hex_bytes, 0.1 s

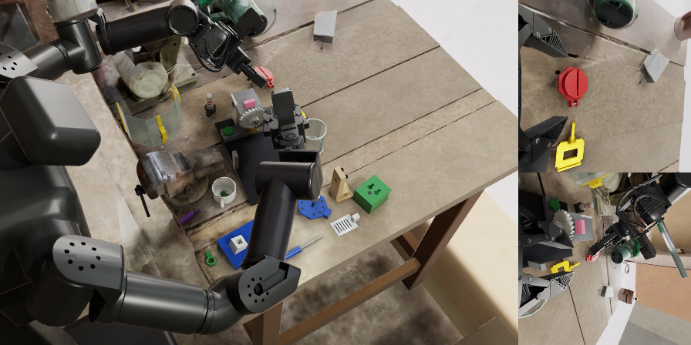R 59 1073 894, -8 45 89, 98 -13 15, 44. L 0 1171 1106, 47 83 30, 55 -1 -83, 103. Camera 1211, 0 84 55, 100 0 0

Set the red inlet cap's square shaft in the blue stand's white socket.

8008008008008008008F88067F981980080080000F
